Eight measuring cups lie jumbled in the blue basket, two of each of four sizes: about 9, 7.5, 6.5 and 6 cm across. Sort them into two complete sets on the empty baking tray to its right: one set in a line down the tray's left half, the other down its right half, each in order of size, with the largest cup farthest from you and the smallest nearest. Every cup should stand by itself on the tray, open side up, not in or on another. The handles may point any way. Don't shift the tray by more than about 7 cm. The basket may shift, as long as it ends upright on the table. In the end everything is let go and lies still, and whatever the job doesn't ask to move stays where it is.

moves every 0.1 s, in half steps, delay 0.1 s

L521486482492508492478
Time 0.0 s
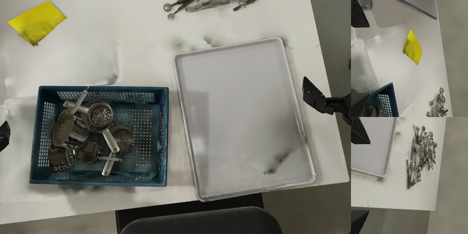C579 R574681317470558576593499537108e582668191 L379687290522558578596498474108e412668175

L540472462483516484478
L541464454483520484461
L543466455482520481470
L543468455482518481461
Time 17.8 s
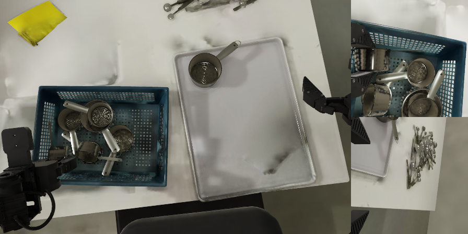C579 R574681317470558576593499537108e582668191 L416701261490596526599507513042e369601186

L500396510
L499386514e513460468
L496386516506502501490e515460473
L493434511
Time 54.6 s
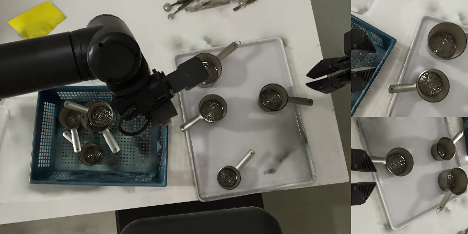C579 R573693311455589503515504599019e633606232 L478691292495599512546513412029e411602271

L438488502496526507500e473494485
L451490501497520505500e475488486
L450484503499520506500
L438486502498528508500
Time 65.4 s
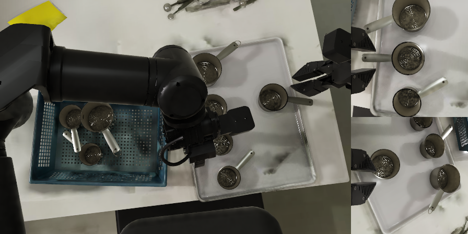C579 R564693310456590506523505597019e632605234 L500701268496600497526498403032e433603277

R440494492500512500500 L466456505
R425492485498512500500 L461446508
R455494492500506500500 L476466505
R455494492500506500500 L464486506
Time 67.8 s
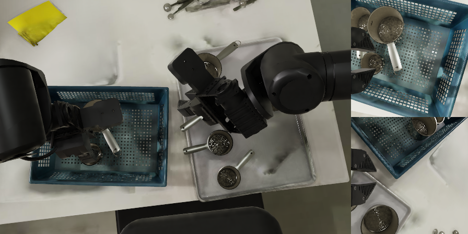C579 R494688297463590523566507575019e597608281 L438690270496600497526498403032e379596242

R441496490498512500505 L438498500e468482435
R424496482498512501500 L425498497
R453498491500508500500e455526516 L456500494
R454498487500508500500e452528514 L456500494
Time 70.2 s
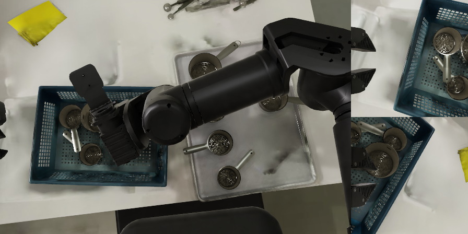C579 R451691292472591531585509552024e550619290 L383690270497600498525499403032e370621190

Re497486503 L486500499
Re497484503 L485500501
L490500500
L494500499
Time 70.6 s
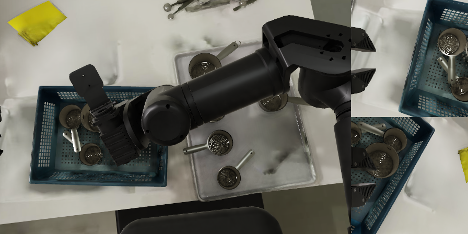C579 R451691292472591531585509552024e550618290 L381689270496600498525499403032e370620190

hold
Le498492500
Le498492500
hold
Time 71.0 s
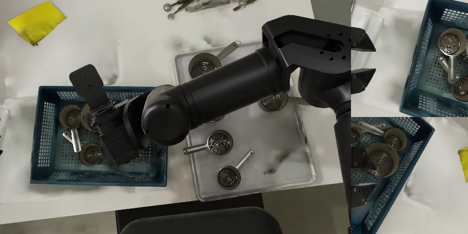C579 R451691292472591531585509552024e549617290 L381690270496600497525498403032e370619190

hold
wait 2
R490526510
R479552522502502499500
R488544518
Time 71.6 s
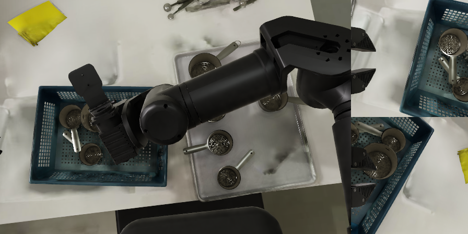C579 R449694293471591531585509551024e548618290 L380689270496600497526498403032e369619190

R491540512
R488544518e491536488
R493544513e493538488
R492534506
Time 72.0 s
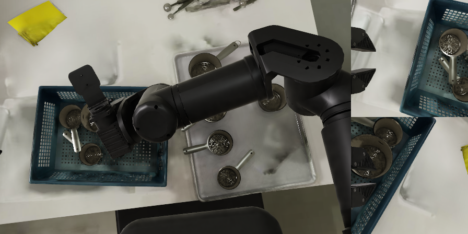C579 R446703297473590533586507551024e545623288 L380689270496600497526498403032e369619190

R495514505500500502476
R500506502500500500476
R502502500500500500484
R502502500500500500495
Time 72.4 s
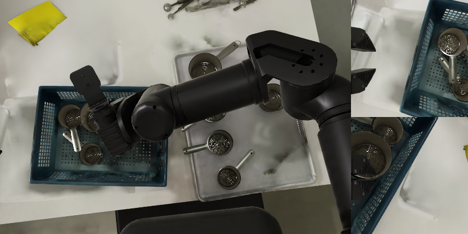C579 R445705297472590532586508551006e544625287 L380689270496600497526498403032e369619190

R502502500500500500495
R502502500500500500495
R502480500
R502458500
R497422503
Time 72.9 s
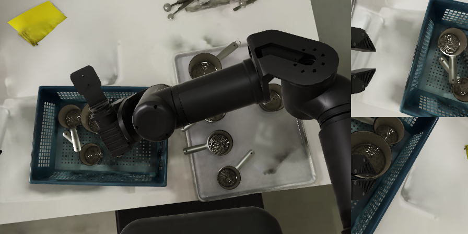C579 R446704297472591532586508551006e545624288 L380689270496600497526498403032e369619190

R497402505e506474508
R494392507e504470509
R493394503
R495434503
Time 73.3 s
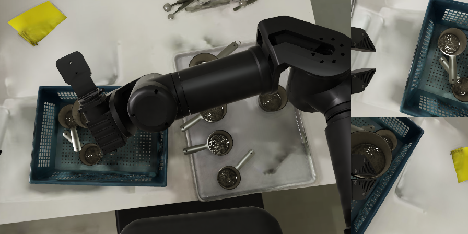C579 R446686297473591531586508551006e546619290 L380689270496600497526498403032e369619190

R497474505
hold
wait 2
R528492511500498498495 L516498512504496493496
R555486521500494500495 L531496526506492485500
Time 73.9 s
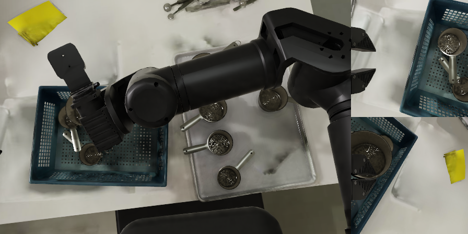C579 R445680297472590532586508551006e546616290 L380689270496600497526498403032e369619190

R565482531500494500495 L536494533506492485500
R543488520 L522496521504494491500
R543488520500498502495 L522496519506494491495
R555490519500494502495e563472502 L533496526507492485495
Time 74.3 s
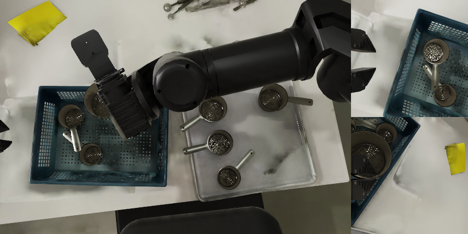C579 R457678301471591530583508555006e559613292 L387689275507600502532499405028e369618193

R569488530502494500495e572468498 L538494529508492483500e496484516
R546492521 L522496521504494491500e497486512
R545500521500498498495 L518496519504494491500
R555504521500494500495 L533496526506492485500
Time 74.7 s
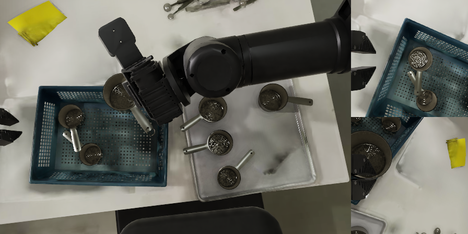C579 R468676306470591530581508558006e571609291 L393688280517598507537500407024e368616195

R569504530500494500495 L536494531506492485500
R549504519 L522496519504496491500
R546506521500498498495 L520496519504494491495
R555510519500494500495 L533496526507492485495
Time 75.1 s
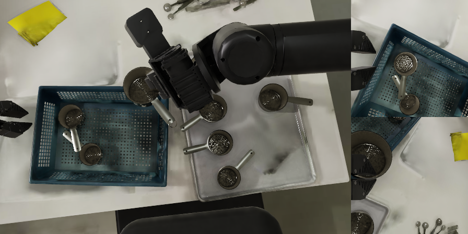C579 R479677310469591528579508561006e581608289 L400687285526596511541500409024e368615197

R569512530502496500495e561508475 L534494530507492485500
R547508519e539510482 L523498518504494491500
R543508516498496500495 L523512518504496493500
R553510518500492500495 L532526522504496491500
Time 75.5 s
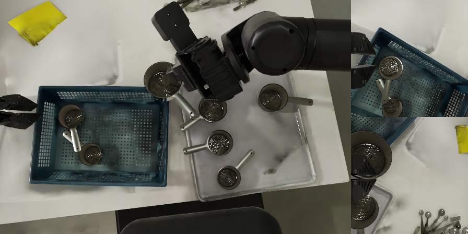C579 R490679314468591527577508564006e591608285 L406687290533593517546500411020e368613199

R570510535502496499495 L534532522502496490500
R546506521 L522522513501498494500
R545506521500498500495 L506512501
R554510523500494500495 L502504499
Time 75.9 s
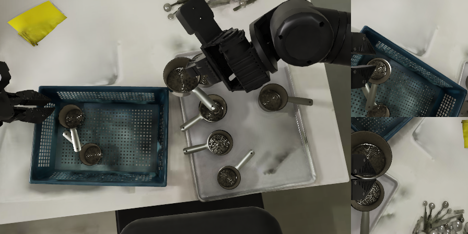C579 R501681318468591526574507567006e599607281 L411691294538590520548499413020e367610203

R570512533500496500495
R546506521e527510480
R546506521500498500495e525510479
R555510521500494500495
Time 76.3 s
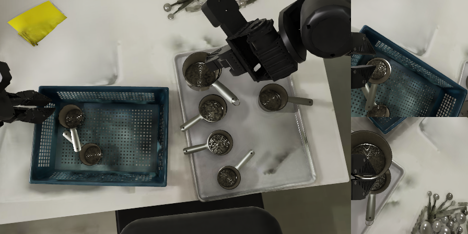C579 R512683322467591524571507570006e605607276 L411691294538590520548499412020e367610204

R571512531500496498495
R546506521
R545506521502498500495
R554510523502494500495
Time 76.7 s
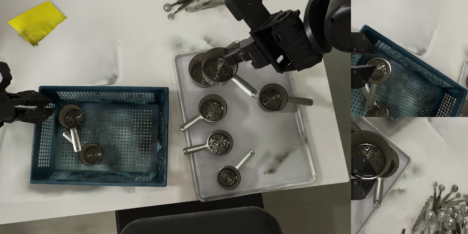C579 R522685326466591523569507572006e610607272 L411692294538590520548499412020e367610204

R572514527500496498495
R547508517
R547508519500498500495
R555510521500494500495
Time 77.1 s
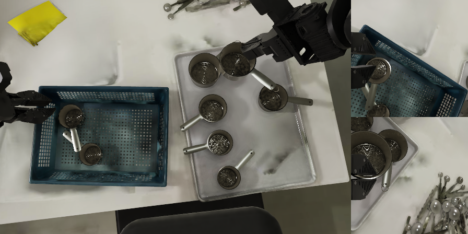C579 R533687330466591523566506575006e615607267 L411692294538590520548499412020e367610204

R571512529500496498495
R547510517e512510484
R543520516500498500495e509514486
R543534516498496501495
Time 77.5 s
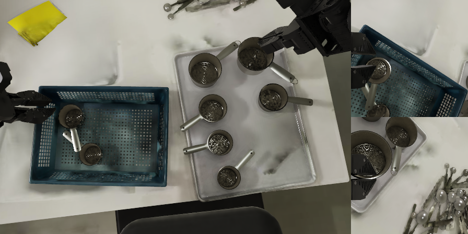C579 R544690335465591522563505577006e618607264 L411692294538590520548499412020e367610204

R553538518498498500495
R531524509
R514526503
R504532501
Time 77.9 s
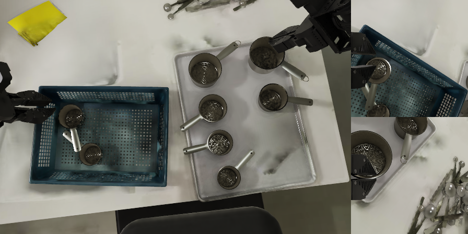C579 R552695338465591521562506578006e619609262 L411692294538590520548499412020e367610204

R506536499
R504530499
R502522500500498500495
R502518499
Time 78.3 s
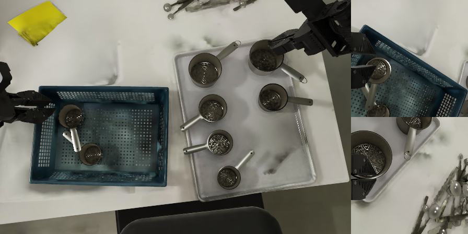C579 R553700338465591521562506578006e619610262 L411692294538590520548499412020e367610204

R500514500
R500512500
R498512500
R500514500
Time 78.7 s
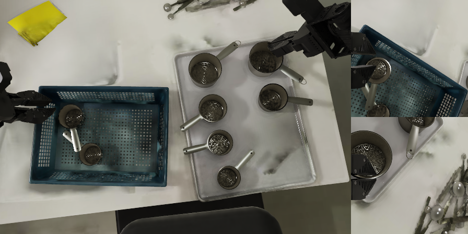C579 R553703338465591520561506579006e619611262 L411692294538590520548499412020e367610204

R500514500
R500510500
R498506500500500500515
R498502500500500500515
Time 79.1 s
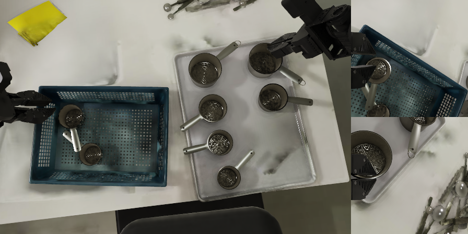C579 R553705338465591520561506579006e619612262 L411692294538590520548499412020e367610204

R498502500500500500512
R498502500500500500505
hold
hold
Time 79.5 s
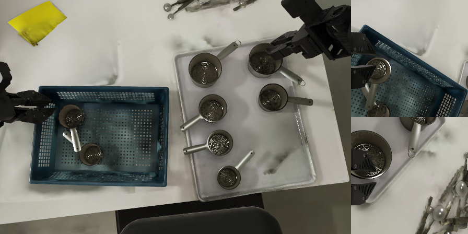C579 R553706338465591520561506579019e619611262 L411692294538590520548499412020e367610204

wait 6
R507480496 L504504499502512511500
R516458491 L509508498504524519500
R520446492 L515508497503530521500
R520446494 L513510495501528523500
R518448492 L513510495503528523500
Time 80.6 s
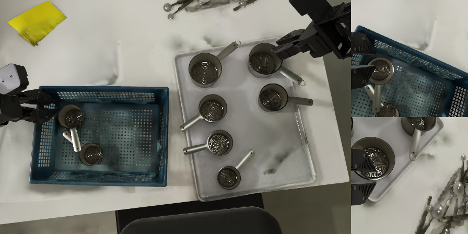C579 R556699336465592520561506579019e621609259 L413693294528594517533507406020e367606209

R520446494 L513510495503530521500
R511466496 L514510493503530521500
R504486501 L513510495503528523500
L514510493503528523500
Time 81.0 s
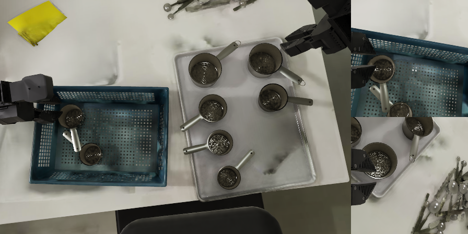C579 R559691335465591520561506579019e623606256 L415695294515598515511514402020e369600216

L512510494503530523500e509486533
L513510495501530521500e510490535
L515510495501528521500
L513508497503528523504
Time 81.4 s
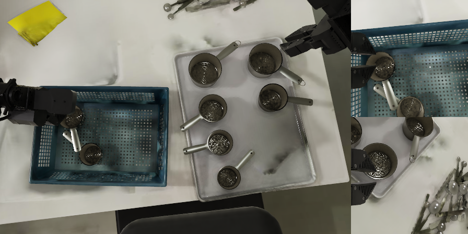C579 R559691334465591520561506579019e623606256 L417697294502599516487516402020e371596224

L513510495503528523500
L513510495503530521500
L513510495503530521500
L512510494503528523500
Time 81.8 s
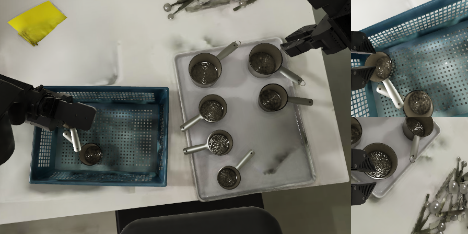C579 R559691334465591520561506579019e623606256 L420698294489597520464515408023e375591233

L512510494503528523500
L512510494503528523500e530490546
L512510494503528523500e532492546
L514512491501528521500
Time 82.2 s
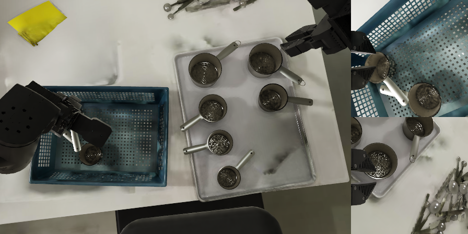C579 R559691334465591520561506579019e623606256 L422700294477594526444510418023e382587243

L512510493501530523500
L512510494503530523500
L512510494503528523500
L510510492503528523500
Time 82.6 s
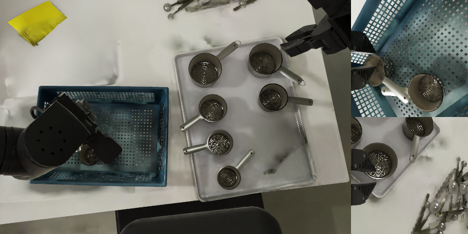C579 R559691334465591520561506579019e623606256 L425701294469588535427501432023e392584254

L510510494503528523500
L502522499501524521500
L499530506502522519500
L489534512502512511500
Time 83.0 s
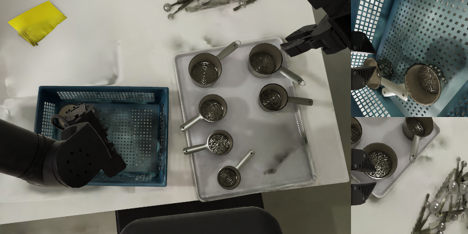C579 R559691334465591520561506579019e623606256 L427704294463582544416490447023e404584264

L484534515
L487520511500500502476
L495506505500500500476
L500500500500500500485e491504496
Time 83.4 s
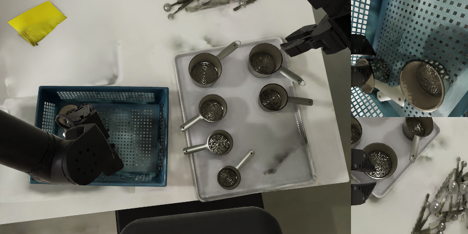C579 R559691334465591520561506579019e623606256 L424709296462581545414487450012e408587267

L500500500500500500491
L500500500500500500491
L501498502500500500491
L501478502
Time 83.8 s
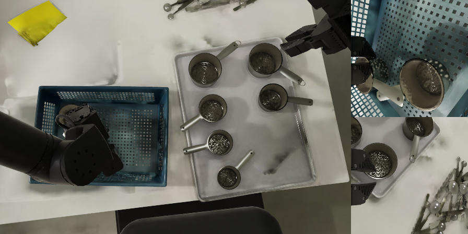C579 R559691334465591520561506579019e623606256 L424709296462581545414487450009e407587266

L501456502
L503436505
L501430504
L503434507
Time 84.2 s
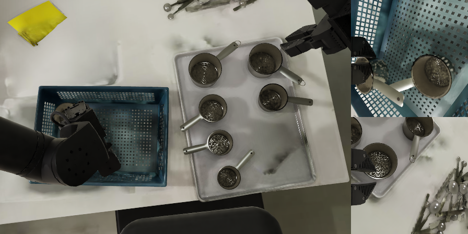C579 R559691334465591520561506579019e623606256 L424701295461581544414486451009e405581263

L503458507
L503464507
L501466502e479482475
L503464505e477484474
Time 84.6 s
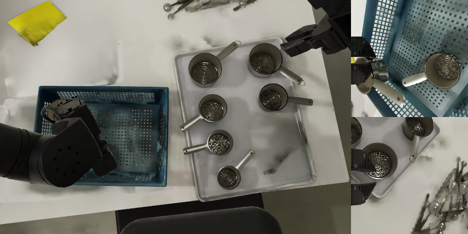C579 R559691334465591520561506579019e623606256 L424693296461581544414486450009e402573258

L501472502
L503476505
L501480504
L501482502
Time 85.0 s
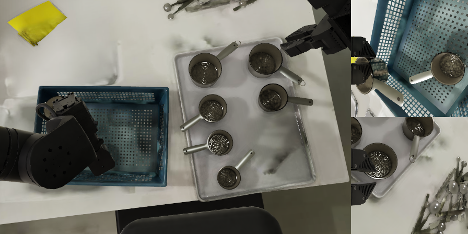C579 R559691334465591520561506579019e623606256 L424688296462581545414486450009e400570254

L501484502
L501486502
L501486502
L501486502e486502489
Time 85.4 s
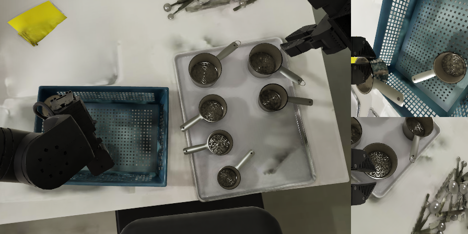C579 R559691334465591520561506579019e623606256 L424685296462581545414487450009e399569252

L501490502e488504491
L503496503
L503496503
L501498502
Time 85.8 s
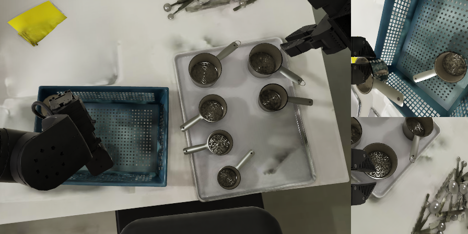C579 R559691334465591520561506579019e624606255 L424684296462581545414487450009e397569251

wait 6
R531500501 L530494497500512498491
R560498499 L560488491500526498491
R564500500 L560488491500526500491
R559502501 L560486491500524500491
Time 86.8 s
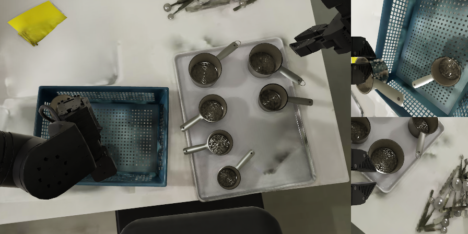C579 R566690334465591520561506579019e625605252 L431683295467581549409487460009e399568252

R566502501 L568484491500528498491e511494505
R564502500 L561486492500526498491e505498503
R562502500 L562492490499524498491
R566504499 L570494489499528498491
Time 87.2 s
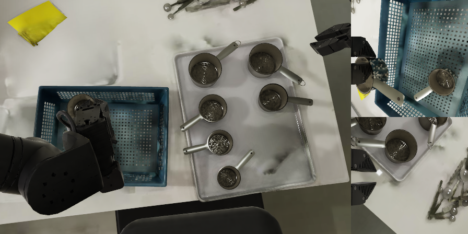C579 R577690334465591520561506579019e628605247 L442680294476581554404488475009e402567253

R562504500 L561494492500526498491
R562504498 L560500489500526498491
R568504499 L569506487500530498491
R564506498 L560506489500526498491e516514520
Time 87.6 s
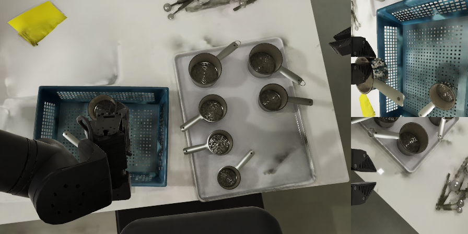C579 R590690335465591520561506579019e630604242 L457680292489581557401490496009e407566256

R531506497 L558508489498524500491e513518522
R506504499 L566510489499526498491
R500502500 L561508492500524498491
L560510489500526498491
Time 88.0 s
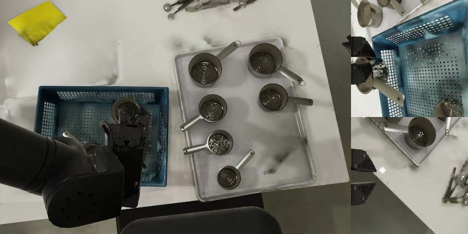C579 R596690334465591521561506579019e631604240 L470681289501581558401491514009e412568261

L568510491500530498491e522522521
L558508491500524500491e512526519
L560510491500522498491
L570510489500528498491
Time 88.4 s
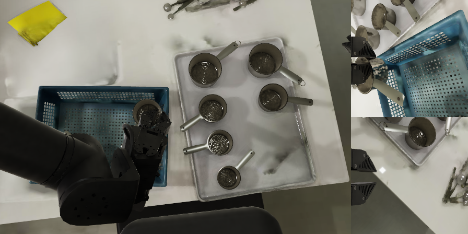C579 R596690334465591521561506579019e631604240 L482683287513581557406492532009e417571265

L560508491499524498491
L559506493500524498491e507530516
L568510491500528498491e508540520
L562510490499524498491
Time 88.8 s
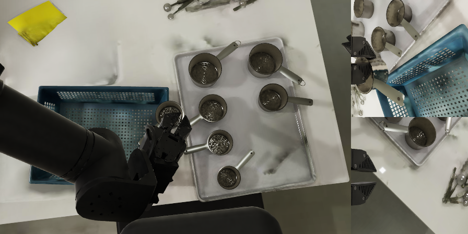C579 R596690334465591520561506579019e631604240 L495685285524581554414493550009e422574268

L561508492500524498491
L568508491500528498491e519530517
L560508491500524498491e507538516
L561508492500522498491
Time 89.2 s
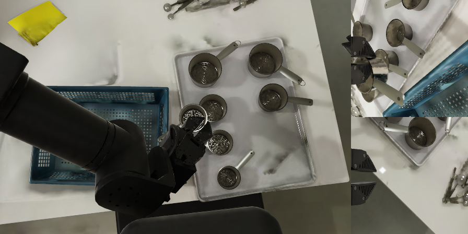C579 R596690334465591520561506579019e631604240 L508687283535581548425493565009e426579272

L568510489500528498491
L559506493500524498491e513534513
L557506495500524498491e507546514
L570508489499528496491
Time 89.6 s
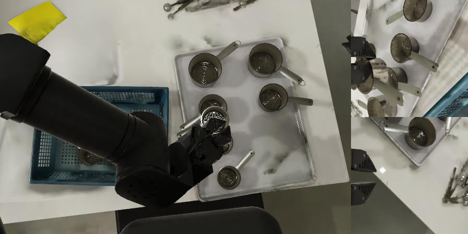C579 R596690334465591520561506579019e631604240 L520689281544580541438494578009e431585274

L561506492500524498491
L559508493500522500491e524536510
L566510491500526498491e522550511
L562508488499522496491
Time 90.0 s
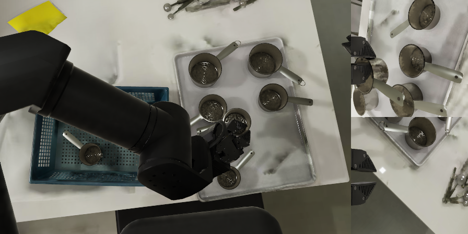C579 R596690334465591520561506579019e631604240 L533691279552580532454494589009e436590276

L562506490499524498491
L568508491500528498491e534536506
L558506497502522499491e519560506
L556520490499520498491
